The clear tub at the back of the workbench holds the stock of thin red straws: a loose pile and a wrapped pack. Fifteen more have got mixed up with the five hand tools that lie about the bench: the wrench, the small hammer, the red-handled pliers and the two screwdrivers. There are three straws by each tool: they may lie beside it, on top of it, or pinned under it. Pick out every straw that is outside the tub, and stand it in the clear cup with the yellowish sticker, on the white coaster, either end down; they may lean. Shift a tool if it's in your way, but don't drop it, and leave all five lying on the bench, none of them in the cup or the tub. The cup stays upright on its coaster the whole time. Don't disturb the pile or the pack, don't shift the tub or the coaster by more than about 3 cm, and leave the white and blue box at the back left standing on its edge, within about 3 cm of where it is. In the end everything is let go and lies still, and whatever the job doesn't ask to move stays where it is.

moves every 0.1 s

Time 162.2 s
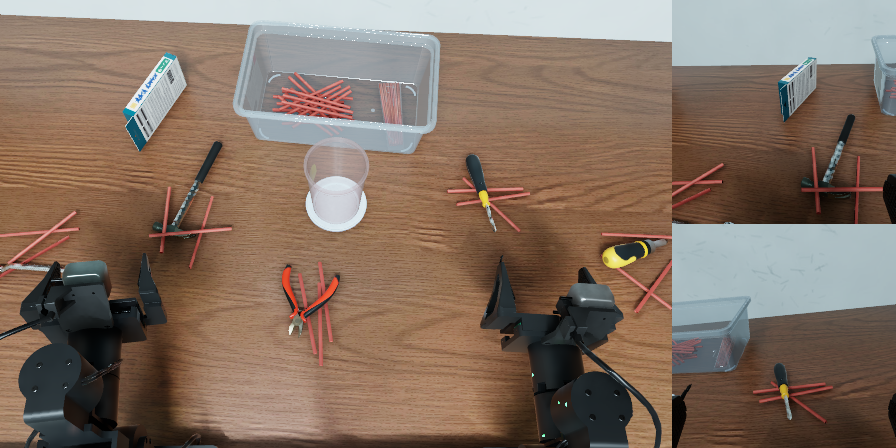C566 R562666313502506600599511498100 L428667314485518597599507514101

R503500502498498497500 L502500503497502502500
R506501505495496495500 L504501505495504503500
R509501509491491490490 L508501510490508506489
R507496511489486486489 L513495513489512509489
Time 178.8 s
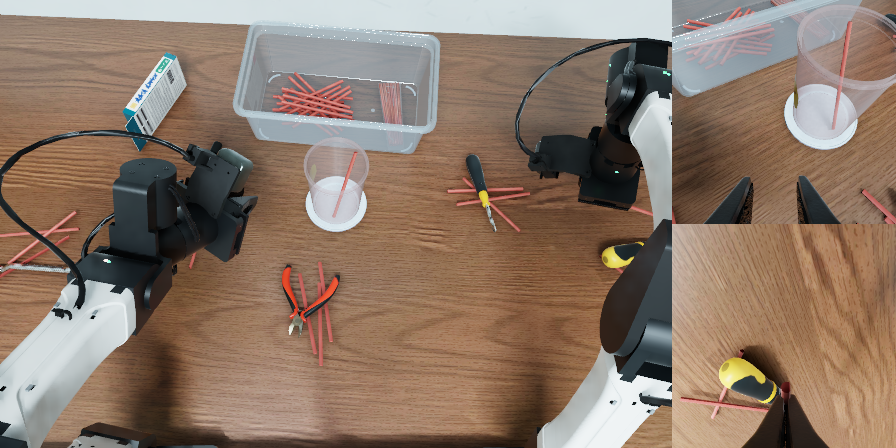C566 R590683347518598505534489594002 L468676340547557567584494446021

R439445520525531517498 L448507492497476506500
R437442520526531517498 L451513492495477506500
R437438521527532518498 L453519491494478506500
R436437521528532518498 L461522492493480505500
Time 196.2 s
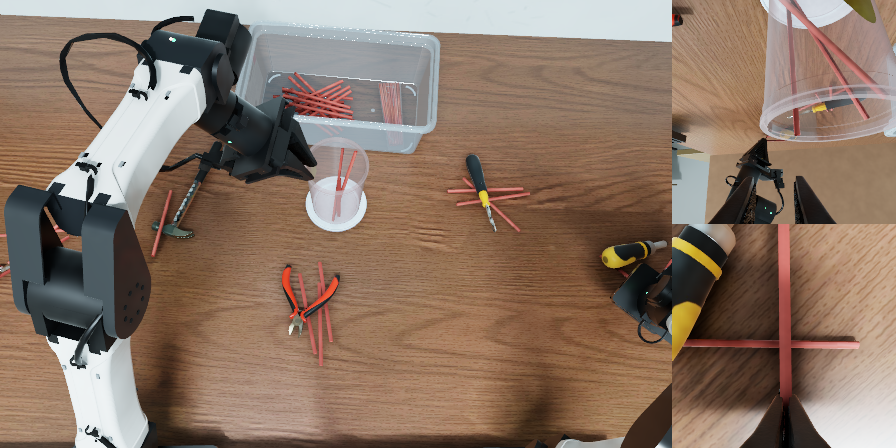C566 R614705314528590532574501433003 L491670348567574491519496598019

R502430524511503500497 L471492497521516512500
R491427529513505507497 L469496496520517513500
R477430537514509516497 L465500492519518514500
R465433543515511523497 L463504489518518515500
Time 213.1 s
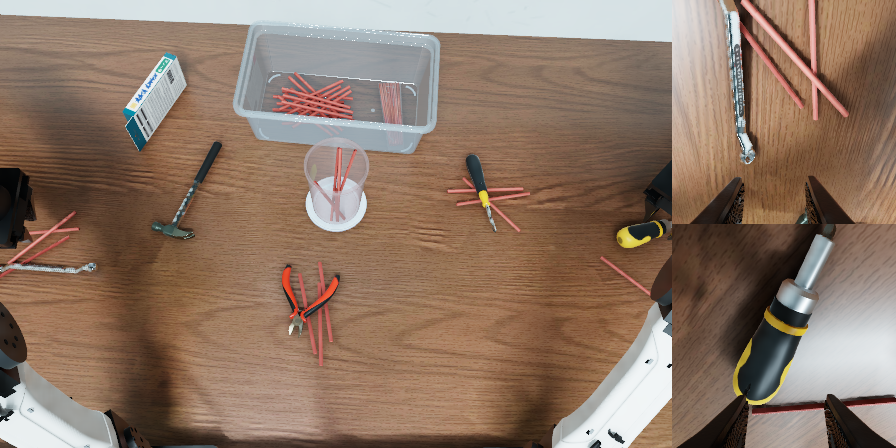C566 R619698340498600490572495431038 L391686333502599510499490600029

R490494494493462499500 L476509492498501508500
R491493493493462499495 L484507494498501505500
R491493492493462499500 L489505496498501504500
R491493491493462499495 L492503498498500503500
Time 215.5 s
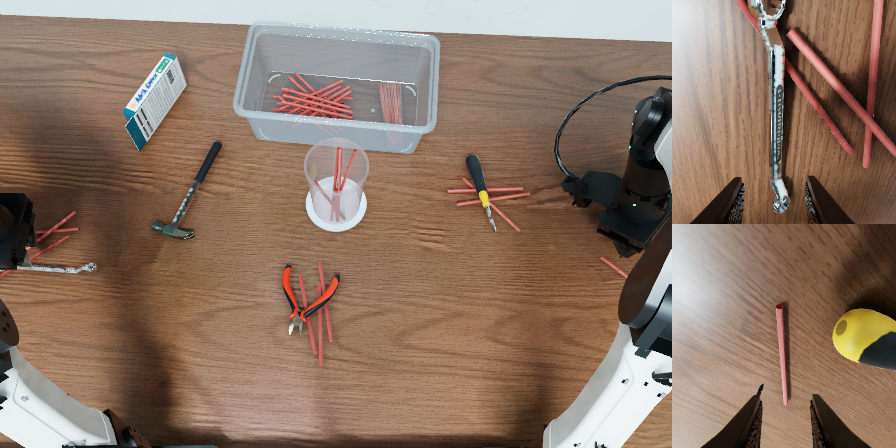C566 R606697331522594476570502572025 L389696327501600499500501600029

R500497500 L502498500
R501496500 L502498500
R500496501 L501498501
R500496501 L501499501
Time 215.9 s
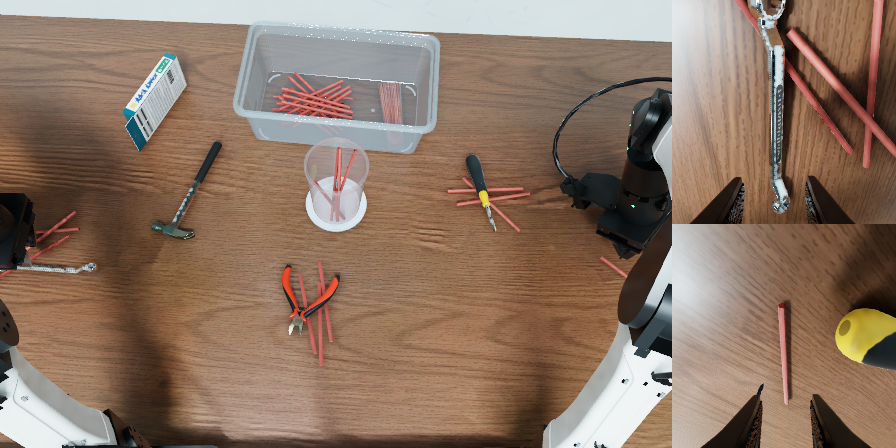C566 R606697331523594475570502572025 L389696327501600499500501600029

R500496501
R500496501
R500496501
R500497501
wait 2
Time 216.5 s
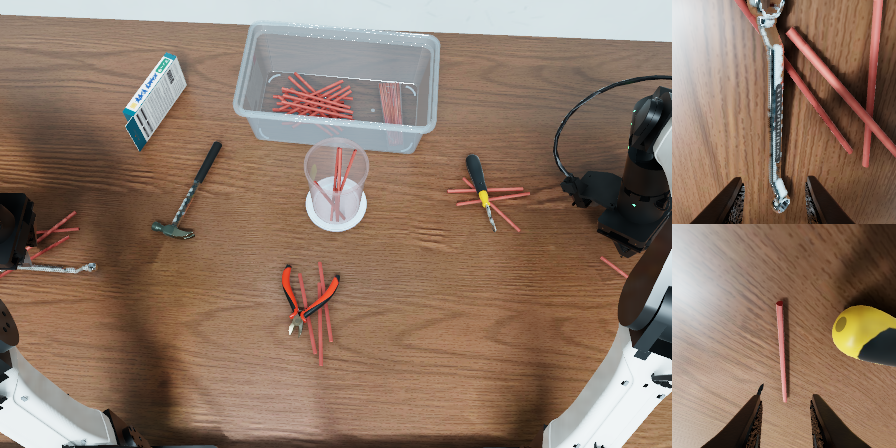C566 R606697331523594476570501572025 L389696327502600500500500600029

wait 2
R500508499
R501517498500499500500
R500525497
R500530496
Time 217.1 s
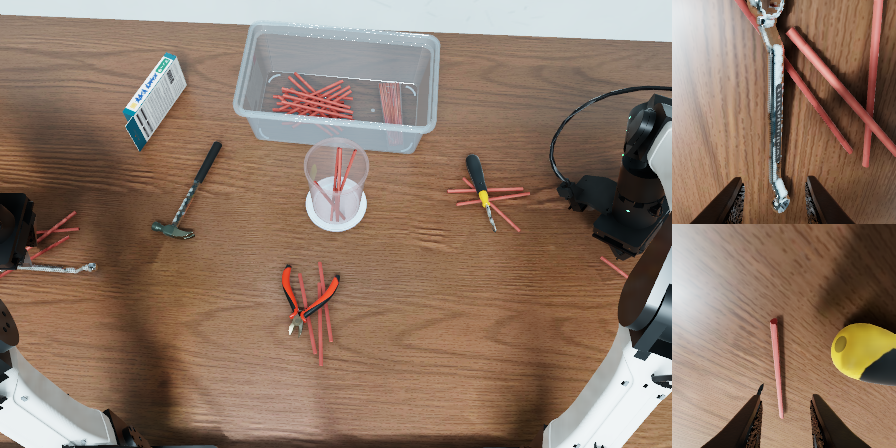C566 R607701332524595479569498572025 L389696327502600500500500600029

R500528495497499501500
R499528493496499501500
R498527491495499501500
R498527490494499502500
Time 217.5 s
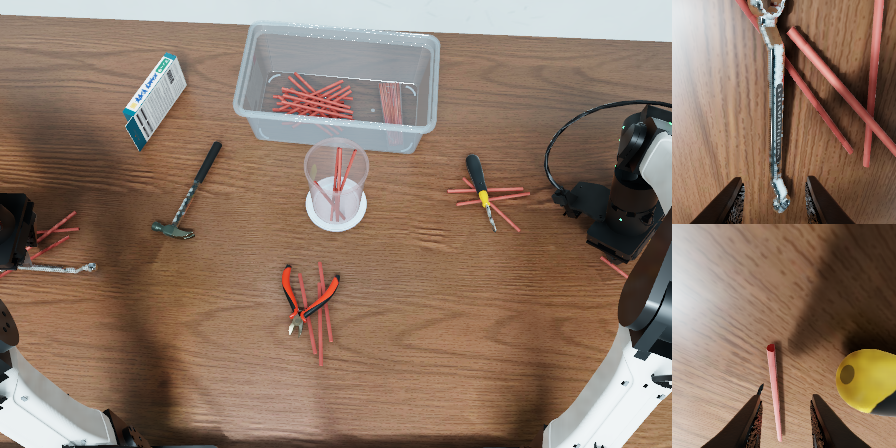C566 R607706331525595481569497572025 L389696327502600499500501600029

R498523491494499502500
R499519493495499502500
R499517493495500502500
R499515494495500501500
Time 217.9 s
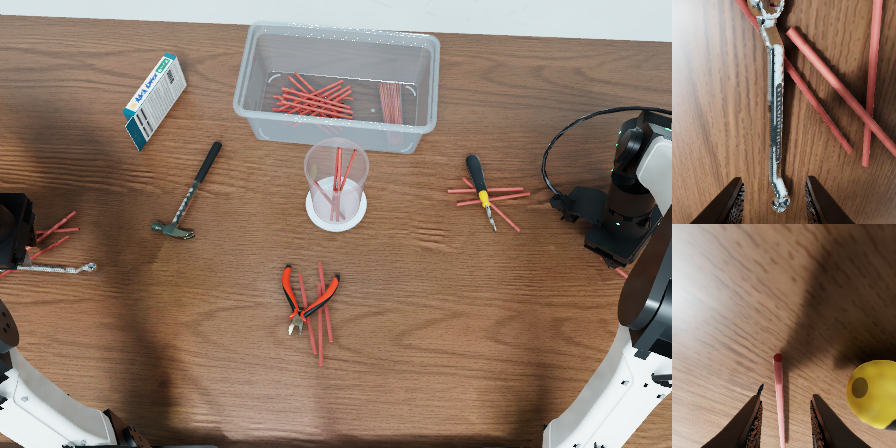C566 R606707331525595481568497573025 L389696327501600500500500600029

R499515494495500501500
R499515494495500501500
R499513495496500501500
R500507497
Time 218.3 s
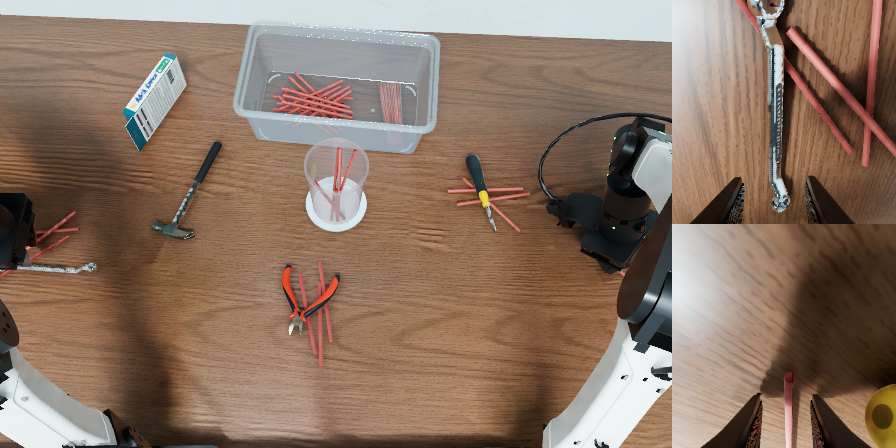C566 R606711329524594477568501573025 L389696327501600500500500600029

R500502499
hold
hold
R500502500499500500475
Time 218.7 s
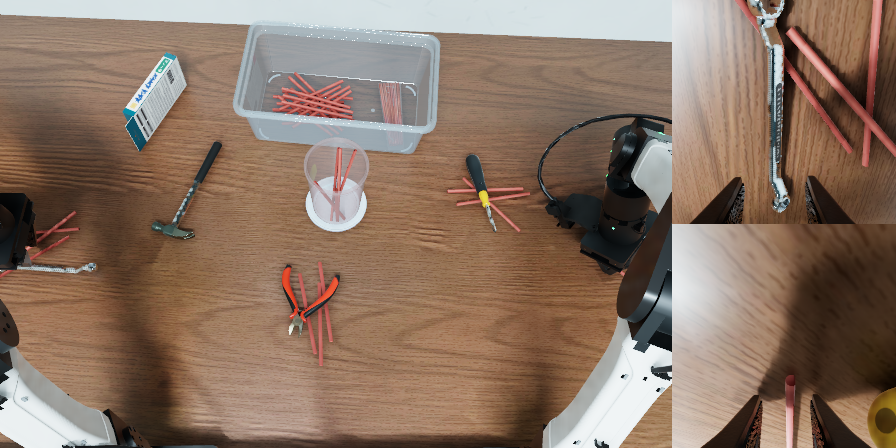C566 R606711329524594477568501573016 L389696327501600500500500600029

R500503500499500500475
R500502500500500500493
R500502501
R499502500
R499502500
R502482509503500500498
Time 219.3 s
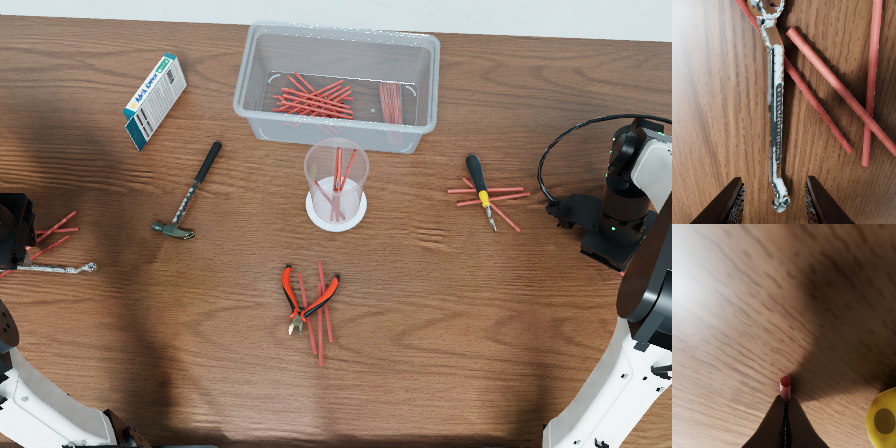C566 R606711329524594477568501573002 L389696327501600500500500600029

R505462518507500498498
R500446521511503499498
R493436521515505500498
R474426521522512502498
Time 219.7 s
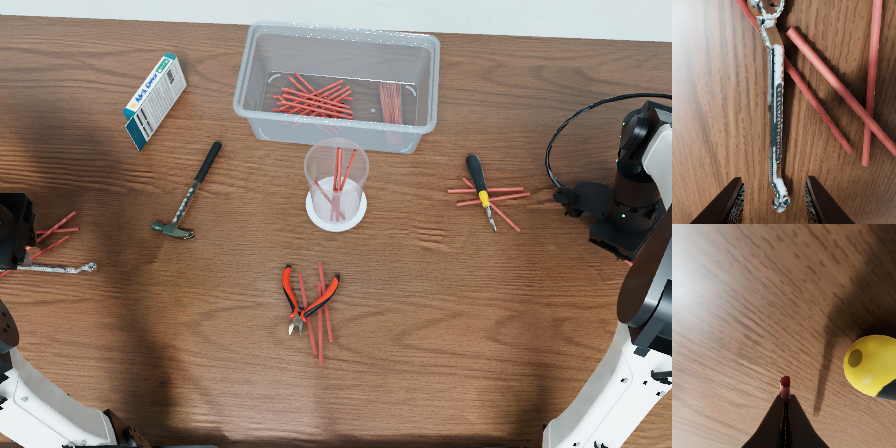C566 R605701331524595478570499572002 L389696327501600500500500600029

R460421526529517504498
R445426527532522506498
R438433525531525508498
R434443522529527510498
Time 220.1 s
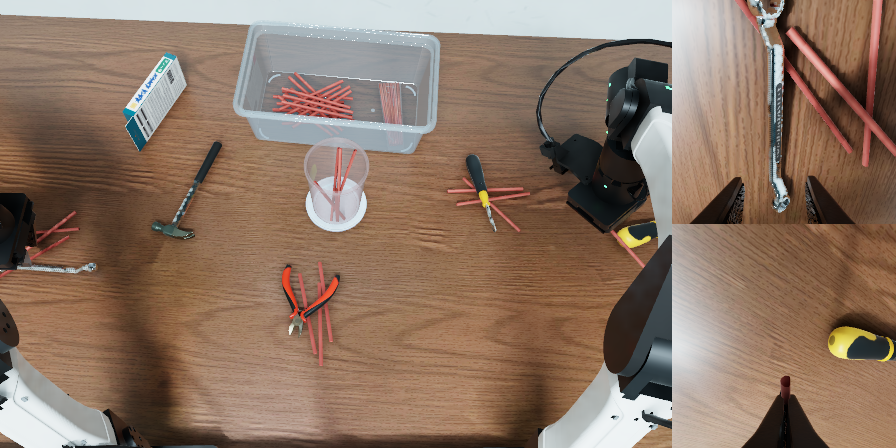C566 R589683338520598499580484558002 L389696327501600500500500600029

R432447522528528511498
R432449522528529511498
R431450522528530511498
R431448524529530511498
